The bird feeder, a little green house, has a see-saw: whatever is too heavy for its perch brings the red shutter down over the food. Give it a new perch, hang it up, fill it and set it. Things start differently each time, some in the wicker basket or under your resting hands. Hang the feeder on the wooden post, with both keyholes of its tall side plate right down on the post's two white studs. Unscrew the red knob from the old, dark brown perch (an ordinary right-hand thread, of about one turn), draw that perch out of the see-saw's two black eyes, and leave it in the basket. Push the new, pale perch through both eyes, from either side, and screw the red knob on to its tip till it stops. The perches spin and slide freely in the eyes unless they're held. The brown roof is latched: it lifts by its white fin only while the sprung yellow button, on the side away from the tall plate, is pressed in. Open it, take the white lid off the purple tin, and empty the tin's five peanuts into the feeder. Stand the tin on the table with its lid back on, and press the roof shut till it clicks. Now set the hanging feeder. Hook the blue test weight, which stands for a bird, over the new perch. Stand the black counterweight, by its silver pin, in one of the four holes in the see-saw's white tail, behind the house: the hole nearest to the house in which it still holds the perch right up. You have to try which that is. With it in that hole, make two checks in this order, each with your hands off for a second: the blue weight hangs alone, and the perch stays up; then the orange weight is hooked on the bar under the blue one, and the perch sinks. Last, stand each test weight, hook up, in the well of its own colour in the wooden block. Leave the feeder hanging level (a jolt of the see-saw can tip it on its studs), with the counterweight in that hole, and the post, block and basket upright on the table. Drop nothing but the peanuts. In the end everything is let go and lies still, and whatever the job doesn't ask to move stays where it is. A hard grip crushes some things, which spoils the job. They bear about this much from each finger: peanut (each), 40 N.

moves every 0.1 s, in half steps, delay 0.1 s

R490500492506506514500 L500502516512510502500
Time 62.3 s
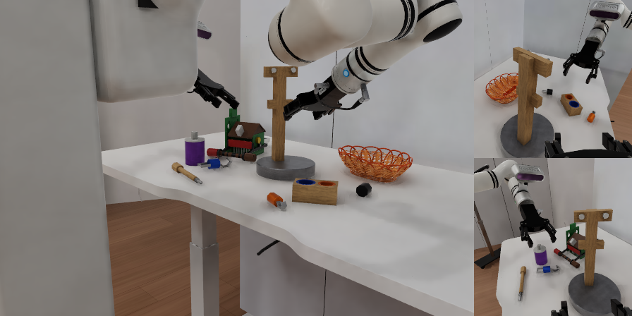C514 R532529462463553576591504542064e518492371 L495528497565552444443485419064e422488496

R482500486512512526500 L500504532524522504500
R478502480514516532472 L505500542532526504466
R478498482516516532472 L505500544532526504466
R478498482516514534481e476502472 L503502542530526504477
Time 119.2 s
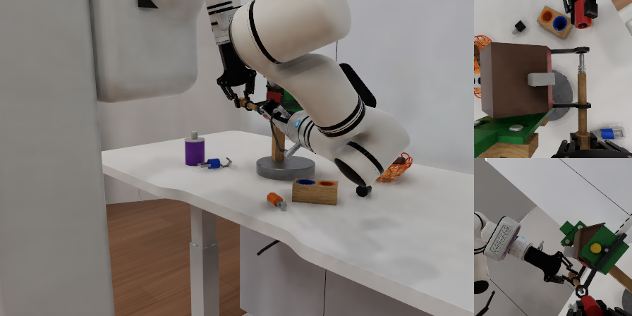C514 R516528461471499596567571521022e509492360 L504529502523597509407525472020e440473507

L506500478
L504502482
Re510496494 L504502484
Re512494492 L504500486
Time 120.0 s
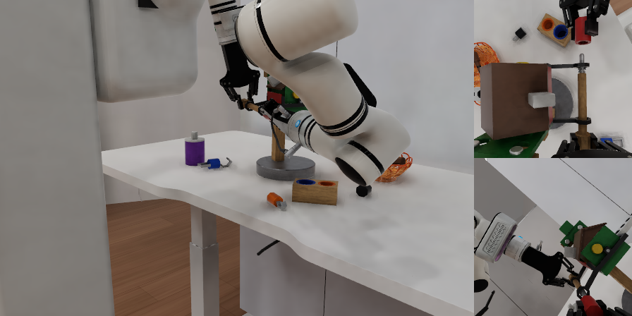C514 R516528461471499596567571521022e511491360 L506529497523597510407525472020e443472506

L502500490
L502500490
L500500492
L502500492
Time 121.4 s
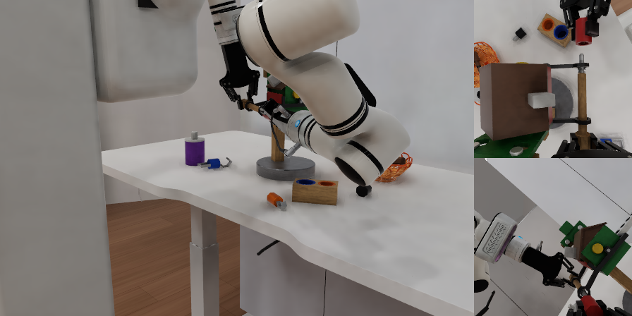C514 R516528461471499596567571521022e511491359 L506529497523597509407525471019e443472506

L496500508
L498502508
L498502508
L498500506
L496500506
L496500506
L498500506
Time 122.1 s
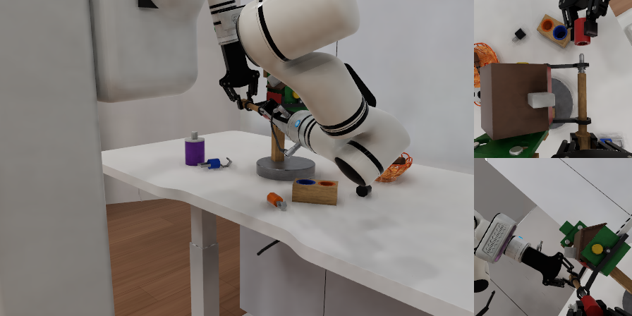C514 R516528461471499596567571521022e511491359 L506529497523597509407525471019e443472506

L498500504
L498500504
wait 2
L500502500500498500490
L500502496
L500502496
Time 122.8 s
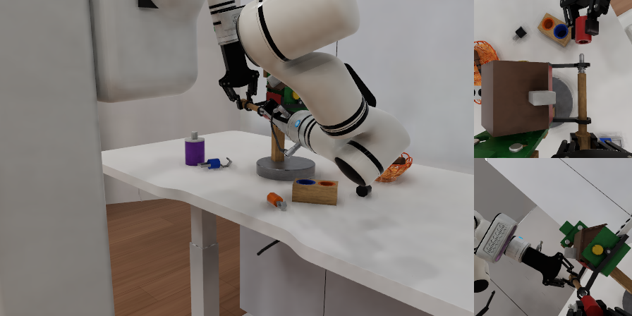C514 R516528461471499596567571521022e511491359 L506529498523597509408525470020e443472506

L500502496
L500502496
L500502496
L500502496
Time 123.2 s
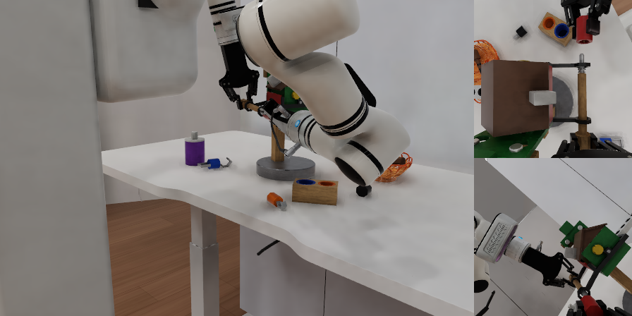C514 R516528461471499596567571521022e511491359 L506529498523597510408525470020e443472506

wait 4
L500500494
L502500490498498500490
L502500490
L504498492
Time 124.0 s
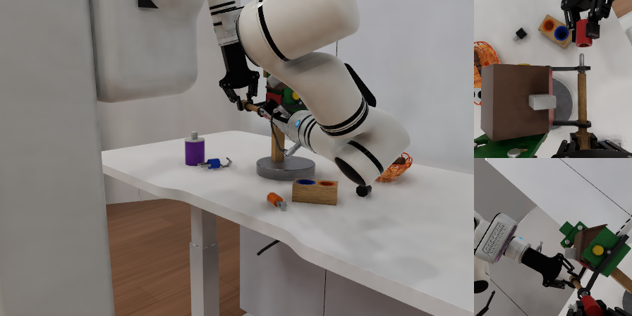C514 R516528461471499596567571521022e511491359 L506529496523597509408524469020e443473505

L504498490
L504498490
L504498494e504490506
Le502490508
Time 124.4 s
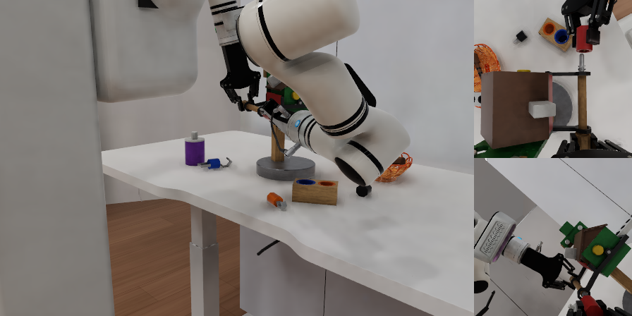C514 R516528461471499596567571521022e511491359 L506529494523597509408524468020e444472505

L500498504
hold
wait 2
R504500500498496500490
R508500500498492498490
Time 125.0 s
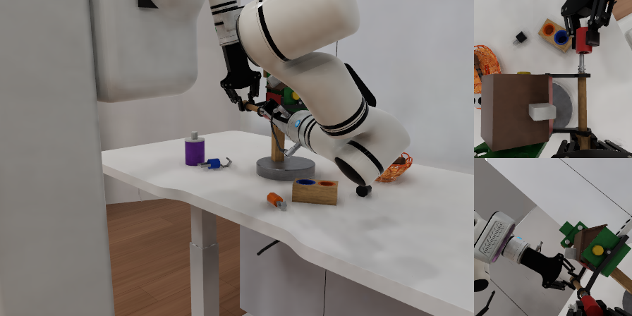C514 R517528461470499595567571521022e512491360 L506529494523597509408524469020e444472505

R504500504
R498498510
R496498512
R494498512
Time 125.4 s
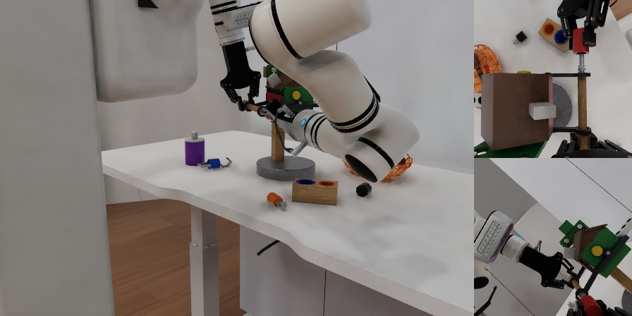C514 R517528463468500595567571523022e514491361 L506529494523597509408524469020e444472505

R492498512
R492498514
R494498514
R494500508
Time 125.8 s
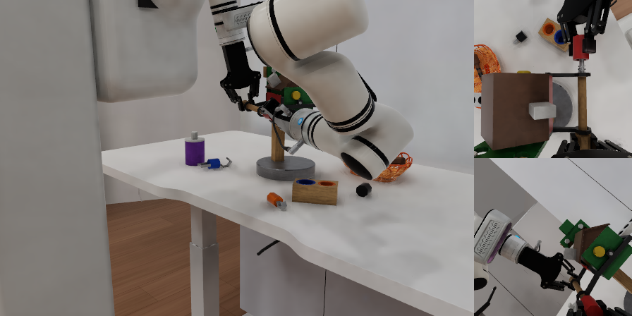C514 R516528465468500595567571523022e514491362 L506529494523597509408524469020e444472505

R496500504
hold
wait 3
R498498500485500546490
R496496502469500590490
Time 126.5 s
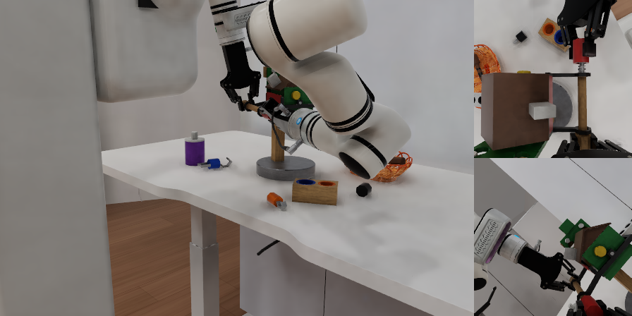C514 R516528465468500595561576521022e514491362 L506529494523597509408524469020e444472505

R498496506465500602490
R500496506465502602490
R502496508463502602490
R500496508465500602490
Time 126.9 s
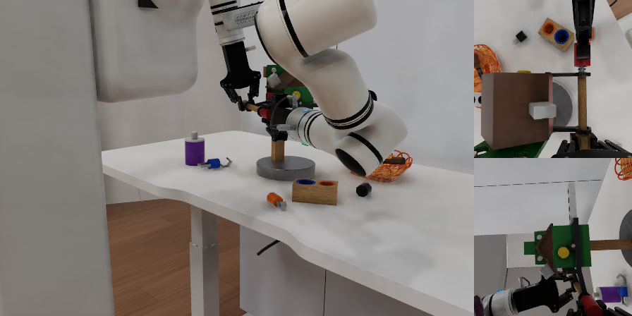C514 R515528467468501595481598493022e516490361 L506529494523597509408524469020e444472505

R500498508465500602490e506500504
R500498508465500602490e502500504
R500496508465500600490
R500496510465500602490
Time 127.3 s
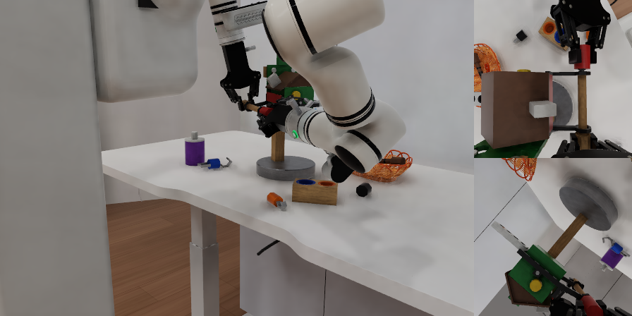C514 R515528468467501595419551472022e518489361 L506529495523597510408525469020e444472505

R500498510465500602490 L502500496
R500498508465502602490 L502500494
R500498504465500602490e506498502 L502500492
R502498502465500604490e504500504 L504500492
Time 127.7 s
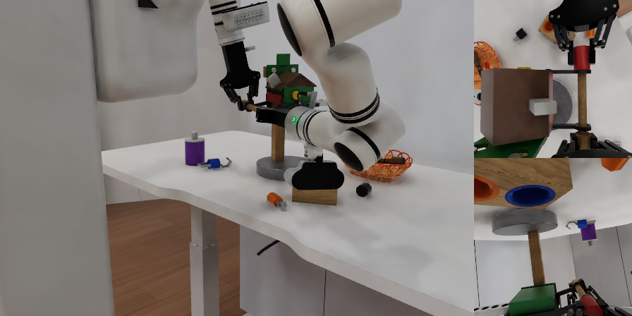C514 R515528469468501595410470469022e522488361 L506529495522597510408524469020e444471505

R500498502467500602490 L504500492
R502500502465500602490 L502500494
R500500502465500602490 L502500494
R500500502465500602490 L502500494
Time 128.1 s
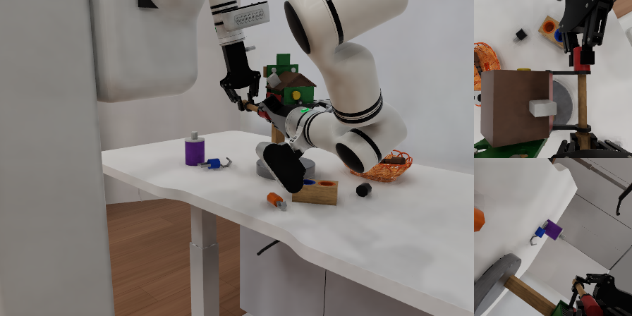C514 R515528469468500595460410486022e524487362 L506529495522597510408524469020e444471505

R500500502465500602490 L502500496
R500500500465500602490
R500500500465500602490e500500500
R500502500465500602490e498502500
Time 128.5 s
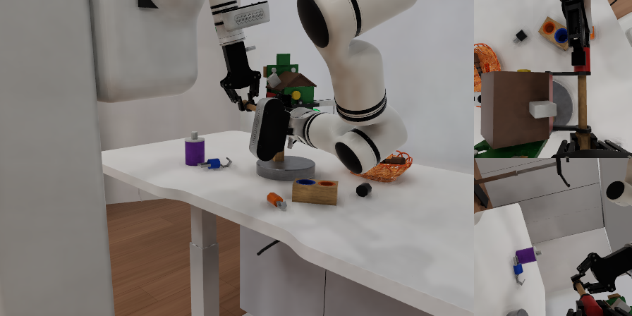C514 R515528469468500595536408513022e527486362 L506529494523597509408524469020e444472505

R498500498465500602490
R498500498465500604490
R498500500465500602490
R498500500465500602490
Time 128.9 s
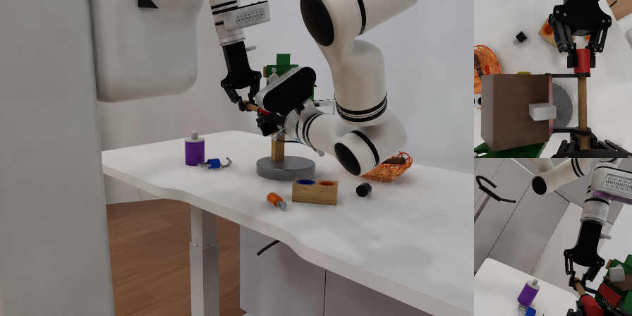C514 R515528469468500595589466530022e528485363 L507529494523597509408524469020e444472505

R498500500465500602490
R498500500463500602490
R500500500500500500490
R500500500500500500490
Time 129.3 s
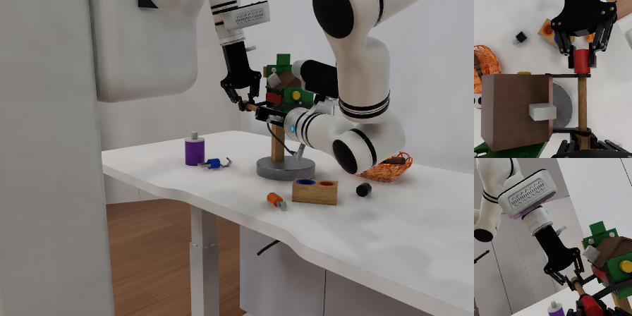C514 R515528469468500595593520532022e530484363 L507529494523597509408524469020e444472505

R498500500490500528490
R498500500496500512490
hold
hold
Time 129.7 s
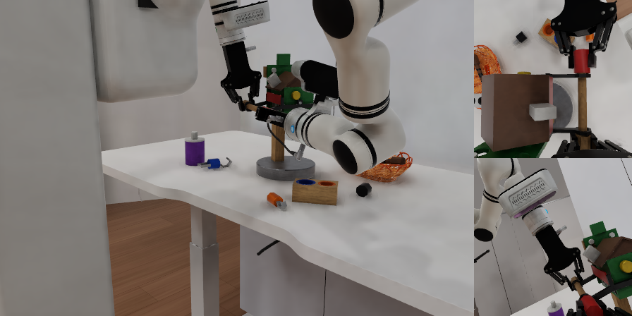C514 R515529469468500595591526531022e530484364 L507529494523597509408524469019e444472505

R500500500500500502514 L498500502502500500515
R500500500500500502513 L498500502502500500515
R500498500500500500511 L498500502500500500513
hold
hold
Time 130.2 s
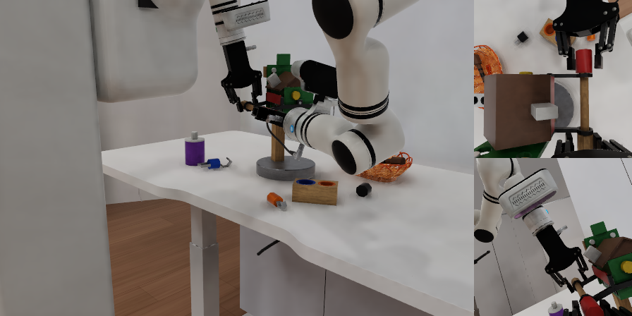C514 R515528469468500595591527531033e530484363 L507529494524597509408525469033e444471505

hold
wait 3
R510500472 L494472496
R519500444 L488446494
R515504456 L496458496
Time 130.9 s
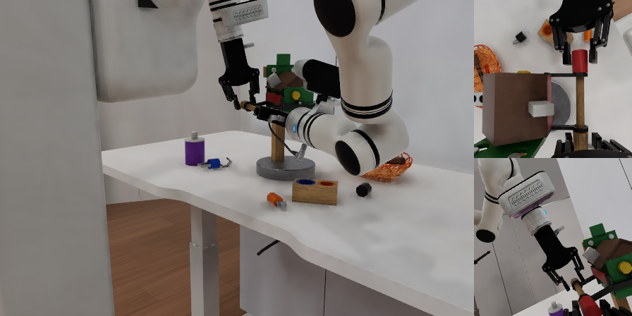C514 R517528463468500595591526531033e531483362 L505524493523597509408524469033e445470506

R518490484494500514500 L502476494494488496500
R526474498490498528500 L506480486488472494500e504486508
R538470500488500530467 L508478482486468494493e504484508
R536470502488500528467 L508474484486470494493
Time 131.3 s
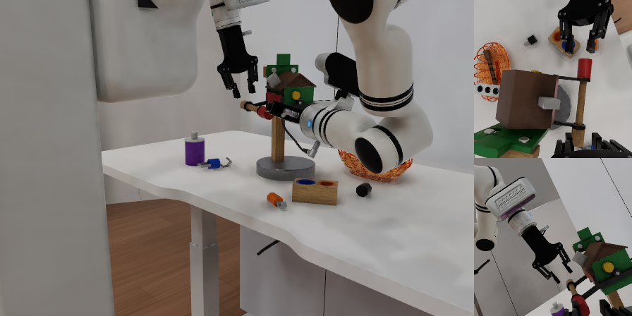C514 R522525461468501595586543529022e534479359 L505520491524597506415524453032e446468507

R532476510488498528479 L508474484484470494495
R532480518488498528500 L508478482484470494500
R528486530488500528500 L508480480484468492500
R526494538488500528500 L510480480486468492500e498488510
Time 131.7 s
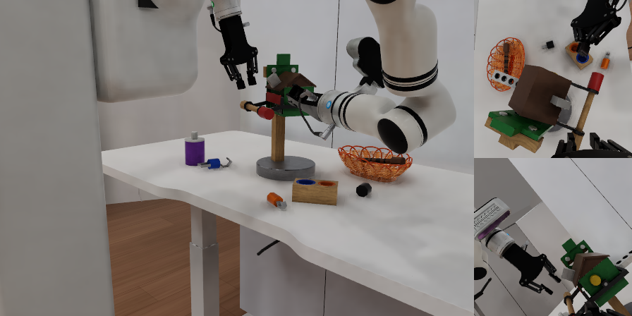C514 R529521464468502595574563524000e539476362 L507515489528596501430521431027e447467507

R523498548490500528500 L508480482484470494500e498482514
R521498554490500528500 L510476488486470494500
R508498534494500516500 L512478486486468494500
R500498512e496506506 L512482482486470492500
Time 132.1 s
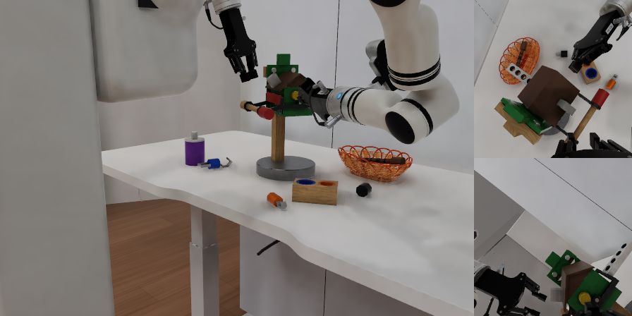C514 R534520473468503595561577518000e542476368 L508511486532595497450514415027e447466508

L514482484486470492500e498492508
L512486486484468494500e496486512
L514484492488468494500
L516486490490468494500
